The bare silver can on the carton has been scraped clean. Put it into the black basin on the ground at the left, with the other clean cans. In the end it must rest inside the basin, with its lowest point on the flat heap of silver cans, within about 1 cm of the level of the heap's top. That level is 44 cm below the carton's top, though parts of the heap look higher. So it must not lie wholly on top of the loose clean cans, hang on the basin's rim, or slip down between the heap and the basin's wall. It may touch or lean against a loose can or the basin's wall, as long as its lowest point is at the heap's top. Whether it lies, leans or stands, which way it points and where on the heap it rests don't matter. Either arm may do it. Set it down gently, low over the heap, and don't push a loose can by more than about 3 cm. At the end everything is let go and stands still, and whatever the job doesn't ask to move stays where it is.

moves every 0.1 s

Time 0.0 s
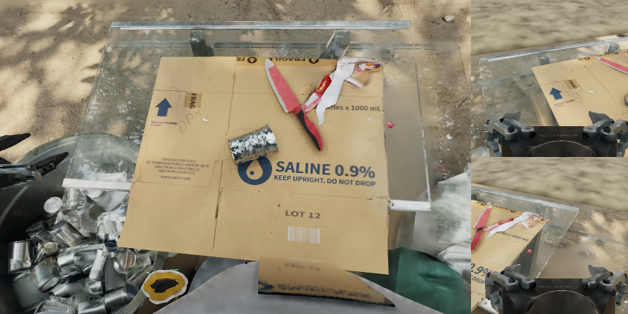C567 R629606286479559578597501525104e608570146 L400605307537558573590496457104e395576167

L503500502e498500502
L510500509500503500500e491498508
L522501518500507500500e482496518
L533501526501510500500e474494527
L544503530501512500500e469492535
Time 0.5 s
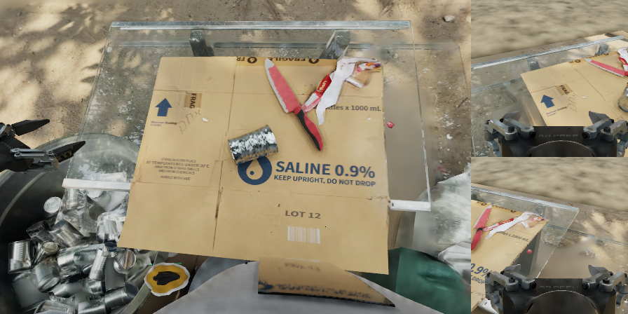C567 R629606286479559578597501525104e608570146 L410606316544557569585497448104e388574175

L554505532500515501500e465489545
L564506531499517502500e464486554
L570508527498517502500e465482561
L575512521497518503500e469478566
L577517514497519504500e474474572
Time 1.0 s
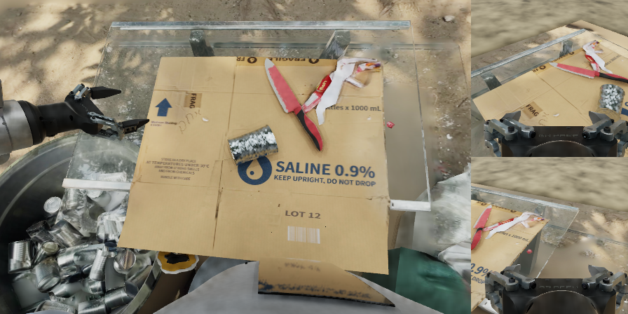C567 R629606286479559578597501525104e608570146 L443610330560561553567498426104e372565204

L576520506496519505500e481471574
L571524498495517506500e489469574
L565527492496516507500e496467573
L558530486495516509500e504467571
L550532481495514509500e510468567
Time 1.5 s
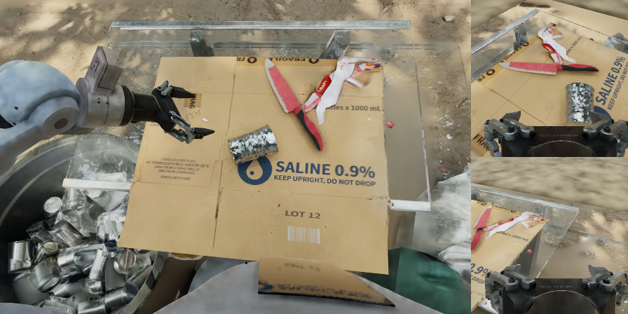C567 R629606286479559578597501525104e608570146 L476622328563571530544498410104e369550240

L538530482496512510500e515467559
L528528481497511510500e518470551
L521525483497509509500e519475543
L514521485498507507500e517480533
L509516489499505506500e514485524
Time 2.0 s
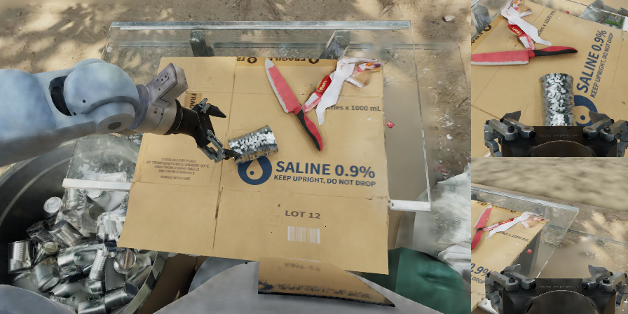C567 R629606286479559578597501525104e608570146 L488635320556581517530500405104e377537262

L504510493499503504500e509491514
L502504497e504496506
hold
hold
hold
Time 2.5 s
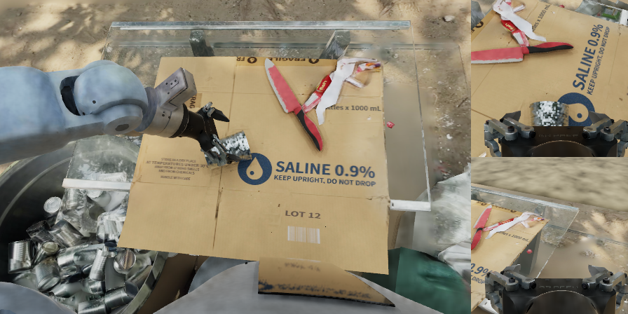C567 R629606286479559578597501525104e608570146 L489636319554583515528500404104e379535265

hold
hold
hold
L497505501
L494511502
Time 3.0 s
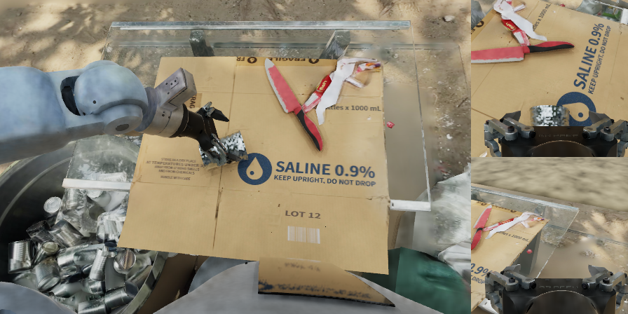C567 R629606286479559578597501525104e608570146 L489637320554583516528500404104e379535266

L492514501
L492514500
L493514500e503495503
L494513500e504494504
L493513501
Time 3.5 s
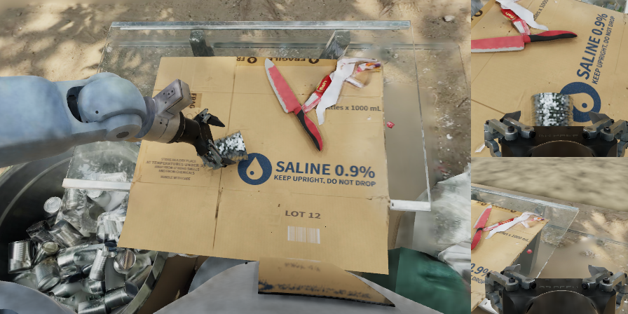C567 R629606286479559578597501525104e608570146 L486643320554583515528499404104e379535267

L493513501
L493514499
L493514499
L495510499
L495511499
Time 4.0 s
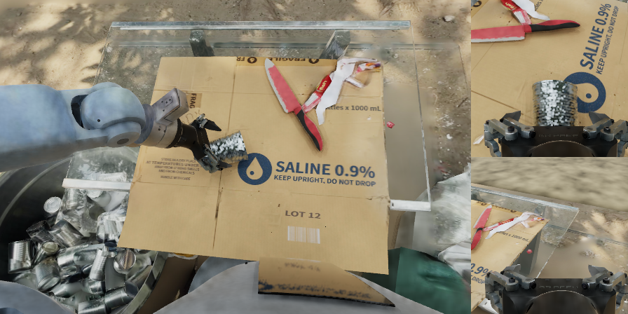C567 R629606286479559578597501525104e608570146 L483649320554583515528500404104e379536267

L494512499
L495510498
L498504498500499500460
L500501500500500499460
L500500498500500499460
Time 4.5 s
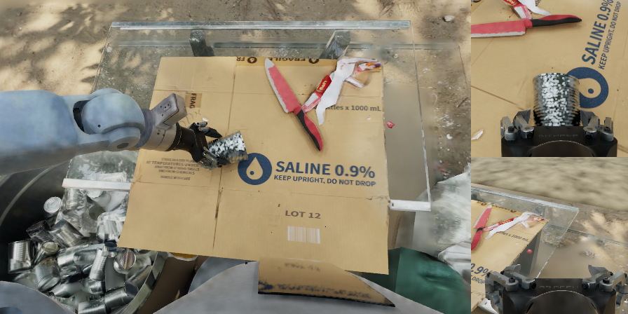C567 R629606286479559578597501525104e608570146 L481652320554583516528500404073e379537267

L500501499500500500460
L500501499500500500460e502496502
L500501499500500500460
L499501498500500500460
L499487499
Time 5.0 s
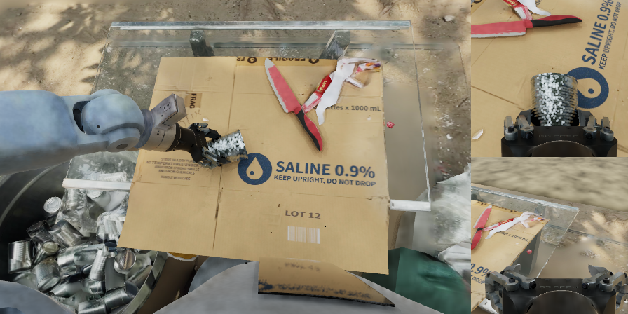C567 R629606286479559578597501525104e608570146 L481652320554583516528500404069e379536266

L500473499
L503455502
L504446502
L504463503
L504485503e500493496
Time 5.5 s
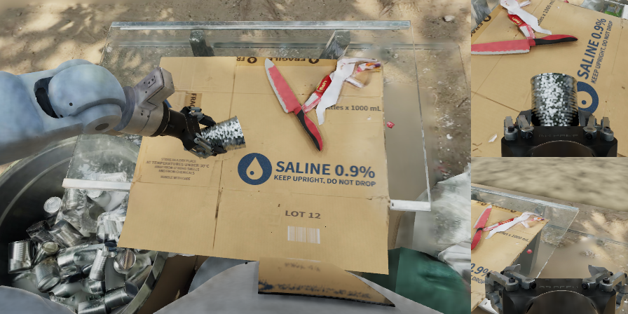C567 R629606286479559578597501525104e608570146 L481635320554583516529500404069e376534258

L501498499e502495502
L501498500
L502498501
L502498500
L501499500
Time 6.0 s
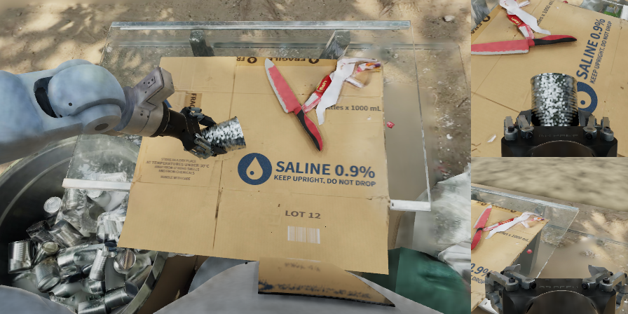C567 R629606286479559578597501525104e608570146 L481635319554583516528500404069e376533258

hold
hold
hold
L500499501499499499490e500501500
L500498502498496497490e496509494
L498497505497492493490e490520484
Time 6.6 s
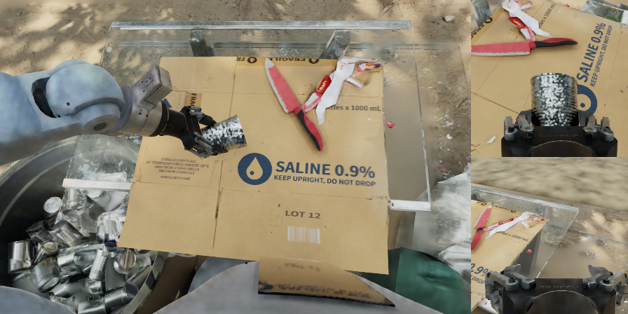C567 R629606286479559578597501525104e608570146 L481634320556581517531497405069e375536255

L493496507495487489490e486529473
L485496510494482487490e484535462
L475496512493478486490e485538452
L462497513493475486490e489537441
L446499512492472486490e494533432
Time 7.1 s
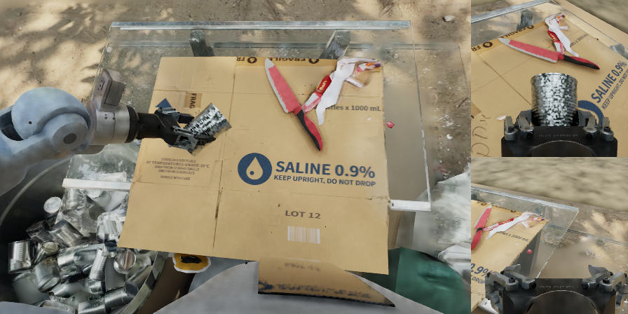C567 R629606286479559578597501525104e608570146 L469632325566569531560477423069e369552232

L430502507492469488490e500526423
L417504501492468490490e508517419
L405505491493467492490e516507417
L397505481493467495490e523497418
L395503469493468497490e529487424
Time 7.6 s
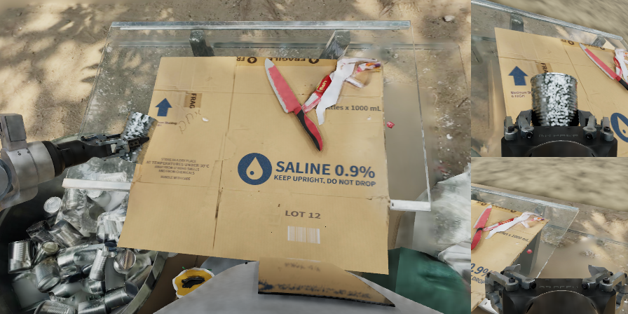C567 R629606286479559578597501525104e608570146 L425633320551564557586458470069e375557193

L398497462495471500490e533480432
L404494456495474502490e535476441
L418490456496477503490e534475453
L433488460496481504490e530476464
L451489467497487503490e523480475
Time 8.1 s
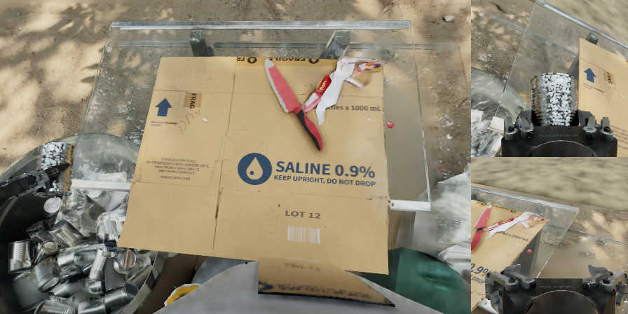C567 R629606286479559578597501525104e608570146 L385629300523570567592461509069e390547168

L471492480499493502490e514488486
L488497491499497501490e506495495
L498499498
hold
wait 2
L494502500500498500490e500502499
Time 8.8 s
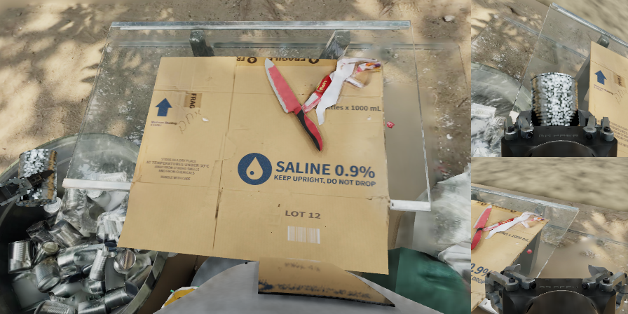C567 R629606286479559578597501525104e608570146 L380628297519571568592463513069e393545165

L477508500502493500490e501509498
L453517498504486499490e502519497
L430530491504479499490e503529496
L415546482503474499490e504538497
L409563471502470499490e505546499
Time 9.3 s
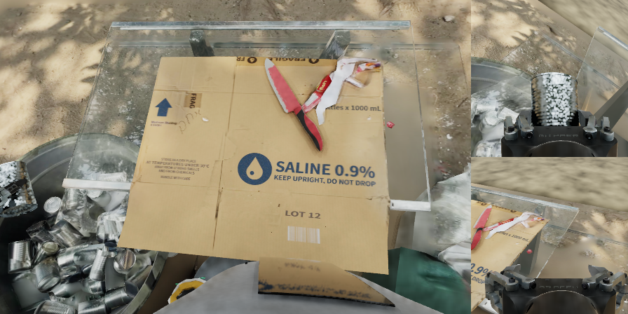C567 R629606286479559578597501525104e608570146 L350642293496567574583461539069e394558164

L409582458500467498490e506552503
L418600445498465497490e507556507
L433615435494466497490e507559513
L454626428491468496490e508559518
L474627428488470496490e508558524
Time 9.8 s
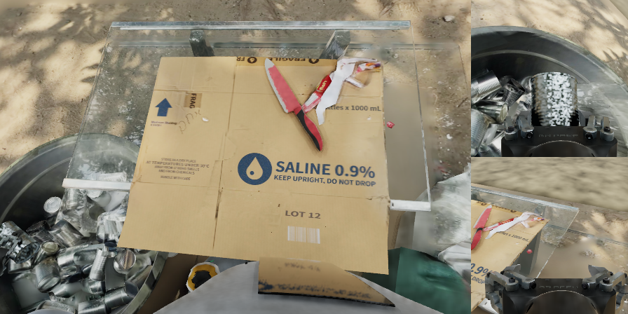C567 R629606286479559578597501525104e608570146 L317694263459574554546465582069e397585170

L493624429485474497490e509556529
L506612436485478498490e509551532
L514597444485482499490e508546535
L517580452485486501490e508539535
L516561462486489502490e507533533
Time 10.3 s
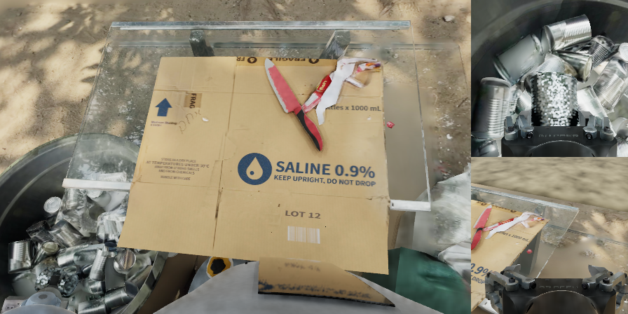C567 R629606286479559578597501525104e608570146 L320742233447583517514489598069e401607184

L513544471488492502490e506525528
L508529481491495502490e504518522
L504516490495497501490e503511514
L502507495e501504506
L500501498
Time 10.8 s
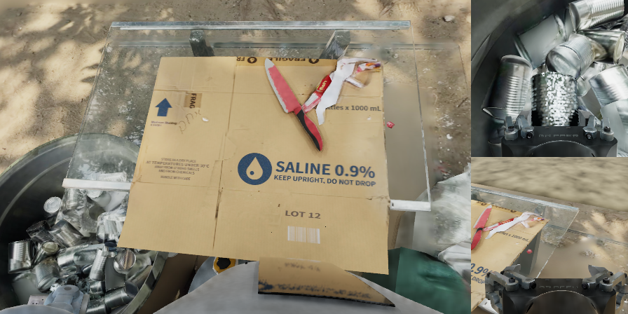C567 R629606286479559578597501525104e608570146 L324753226445583505508499600069e403614192

hold
hold
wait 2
L499506500
L499512500
L501514500
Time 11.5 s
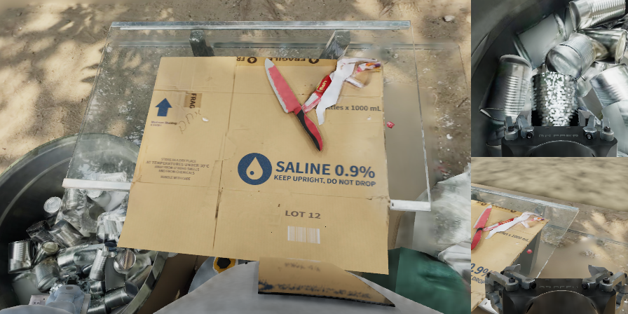C567 R629606286479559578597501525104e608570146 L323755227444583505508499600069e404616195

L502515499
L501516499
L501511499
L501509498
L501509499
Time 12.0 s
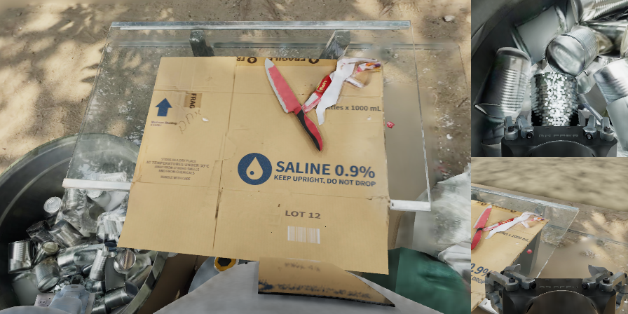C567 R629606286479559578597501525104e608570146 L323760226444583505508499600069e406620201

L502509499
L502506499
L502503499500500500521
L502502500500500500521
L502502500500500500519
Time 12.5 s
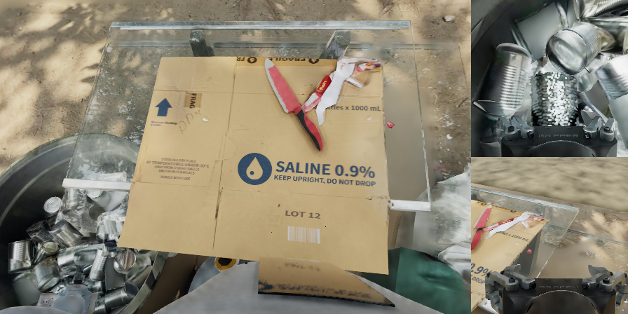C567 R629606286479559578597501525104e608570146 L323762226444583505507500600086e406621203

L501501501500500500507
hold
hold
hold
L509488499500500500514
L517476498500500500514
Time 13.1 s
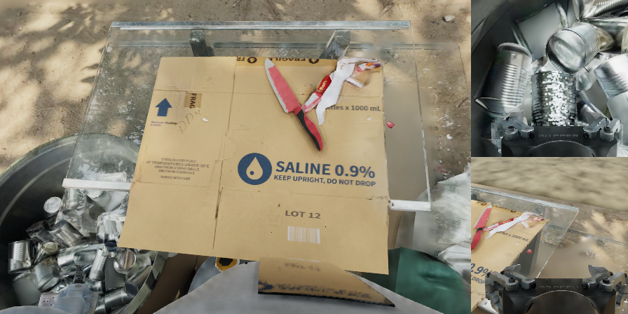C567 R629606286479559578597501525104e608570146 L326759225444583504507500600096e406619199

L527461499500501499511
L532451502
L533448504
L534450503
L521470503
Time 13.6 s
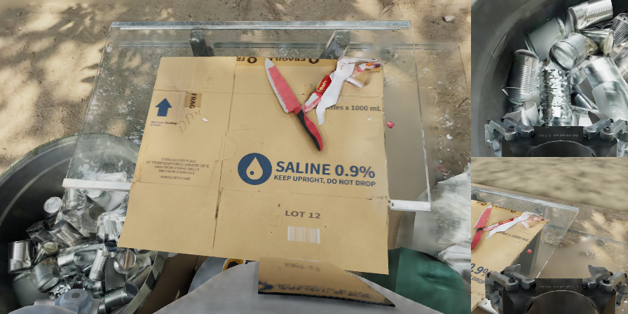C567 R629606286479559578597501525104e608570146 L340738224444583504507500600102e403602176

L508489504
L500498501
L499498499
L499498499
hold
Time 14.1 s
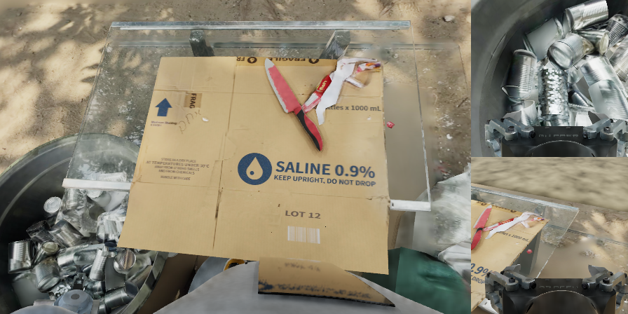C567 R629606286479559578597501525104e608570146 L341737225445583504508500600102e403600174

hold
hold
hold
hold
hold
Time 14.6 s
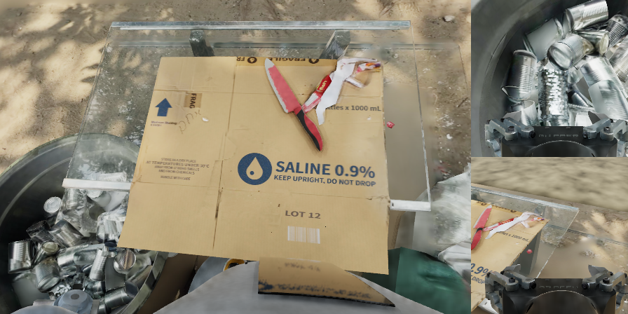C567 R629606286479559578597501525104e608570146 L341736225445583504508500600102e403600174

hold
hold
hold
hold
hold
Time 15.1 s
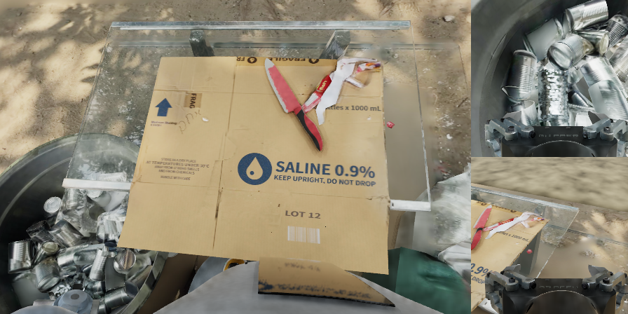C567 R629606286479559578597501525104e608570146 L341736225445583504508500600102e403600174

done
